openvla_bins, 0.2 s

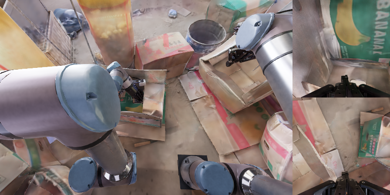R 384 -159 554, -13 28 95, -99 -11 -10, 0. L -15 36 809, 55 66 52, 30 -73 61, 0. Camera 945, -1 -42 -91

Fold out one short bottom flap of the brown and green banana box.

128 128 128 128 128 128 0 129 124 121 128 128 128 0
